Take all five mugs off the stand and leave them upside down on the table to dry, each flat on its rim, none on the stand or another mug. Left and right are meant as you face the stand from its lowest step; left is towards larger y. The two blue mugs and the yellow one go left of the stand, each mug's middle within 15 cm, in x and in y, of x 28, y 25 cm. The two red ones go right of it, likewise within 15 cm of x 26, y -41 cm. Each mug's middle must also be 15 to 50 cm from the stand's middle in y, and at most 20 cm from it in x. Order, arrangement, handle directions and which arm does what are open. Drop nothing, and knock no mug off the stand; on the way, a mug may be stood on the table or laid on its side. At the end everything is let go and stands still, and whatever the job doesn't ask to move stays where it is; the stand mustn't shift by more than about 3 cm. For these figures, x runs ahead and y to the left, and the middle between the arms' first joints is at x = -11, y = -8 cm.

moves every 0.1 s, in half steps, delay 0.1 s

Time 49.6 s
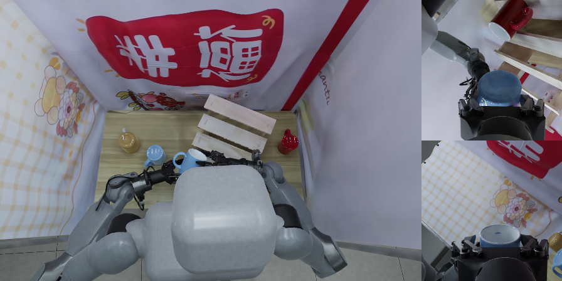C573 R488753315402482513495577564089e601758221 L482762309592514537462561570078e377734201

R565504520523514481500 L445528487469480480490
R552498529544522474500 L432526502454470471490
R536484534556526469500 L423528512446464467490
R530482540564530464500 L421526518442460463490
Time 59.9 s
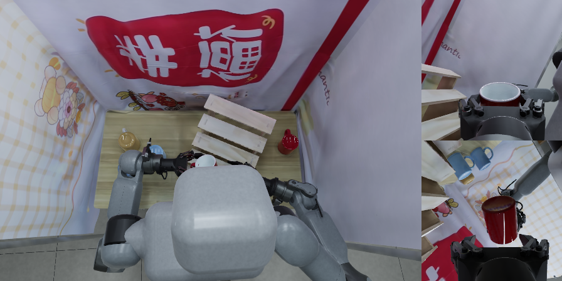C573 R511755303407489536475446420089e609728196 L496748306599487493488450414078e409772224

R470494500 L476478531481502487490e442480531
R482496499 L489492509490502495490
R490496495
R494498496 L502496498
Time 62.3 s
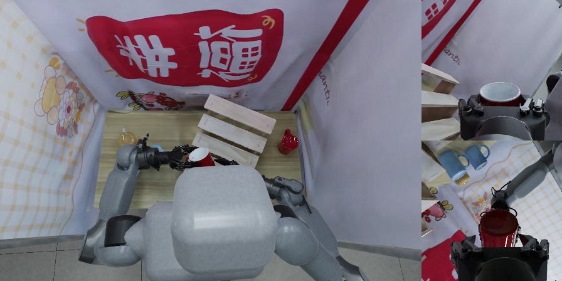C573 R498755305407488535476445420089e608736201 L493745309598481494484443419078e398768230

R459490514
R471490510e495524518 Le476486507
R486494505500500500475 Le471484508
R494498500500500500475 L500504500
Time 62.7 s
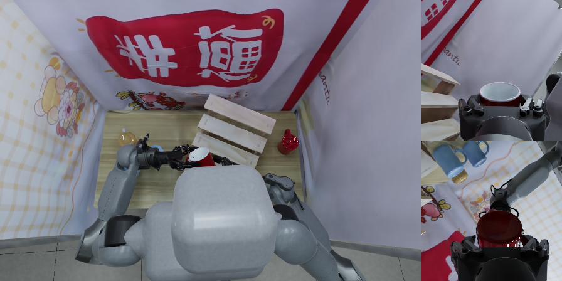C573 R492753307407488535477445420081e607741204 L493745309598481494484443419078e396767231

R498500498500500500482
R500502500500500500486
R500500500500500500486 L502504500500500500514
R500498500500500500486 L502506500500500500512
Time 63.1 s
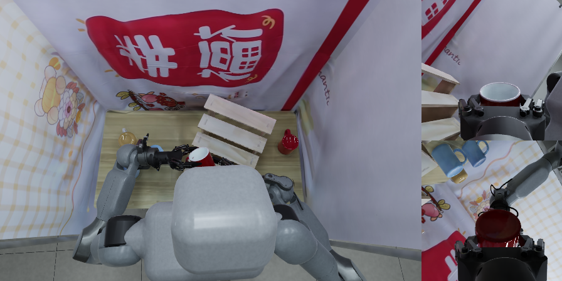C573 R492753307407488535477445419079e607742204 L493745309598481494484443419080e394766231

L500504500500500500509
R500494500e492504496 L500506502
R502500494e491500489 L496506504
R507504490 L492506504
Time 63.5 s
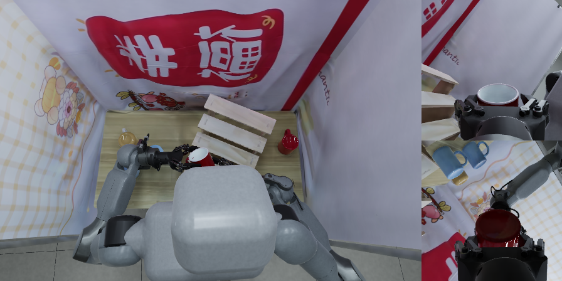C573 R491754306407488535477445420079e606741203 L493745309598480493483444419088e393765231

R525518483496504504490 L482506507e480486503
R539528480492506508490 L473506509e474482505
R568526496475518519490 L465508510
R594516511460526530490 L459506512
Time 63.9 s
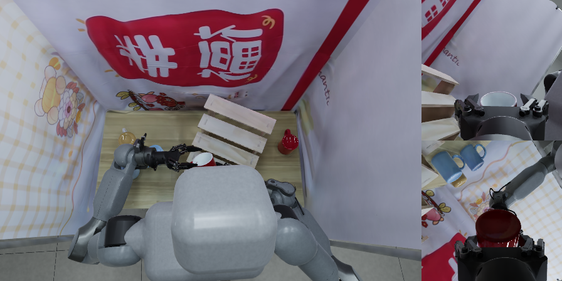C573 R498758303410484541478436426079e604736197 L488745309598480493482444419088e390763231

R611512518452532535490 L449506519504492504500
R617510523448536539490 L445506521506486504500
R621506523448538539490 L441504523510480505500e464462466
R621504523448536539490e485422453 L439502523512474505500e464456458
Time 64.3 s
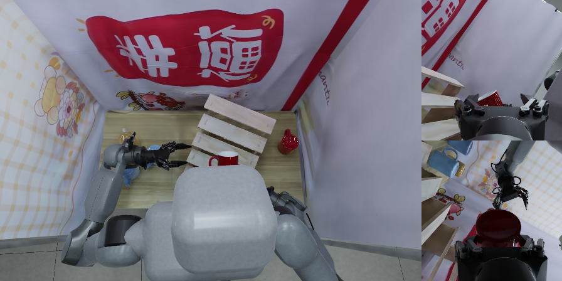C573 R523759308432481571490407466079e599722184 L476744313598481502492449414088e386758226

R621504523448536539490e490418463 L437502522514470507500
R615502519448534539490 L435500524518468507500
R615498519448534539490 L432498526518466507500
R615496521450534539490 L432498526518466505500e505476442
